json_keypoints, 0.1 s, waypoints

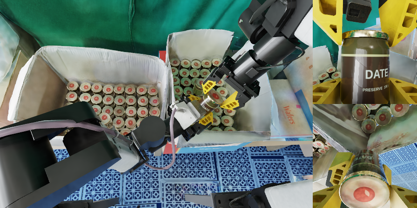R 265 -172 509, -13 40 -91, -65 -72 -22, 48. L 256 -149 458, 50 -86 4, -86 -50 -5, 47. Camera 53 5 888, 46 -5 -89, -5 -100 3
{"right": {"points": [279.9, -219.8, 617.9, 286.8, -147.5, 516.4, 242.3, -197.0, 501.2]}, "left": {"points": [195.9, -45.5, 453.1, 227.1, -166.1, 456.6, 284.8, -132.5, 459.8]}}

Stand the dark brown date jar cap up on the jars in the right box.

{"right": {"points": [278.4, -218.6, 614.2, 288.7, -156.4, 507.5, 234.2, -185.6, 503.2]}, "left": {"points": [195.1, -45.4, 451.8, 248.4, -153.4, 456.5, 267.3, -141.7, 457.9]}}
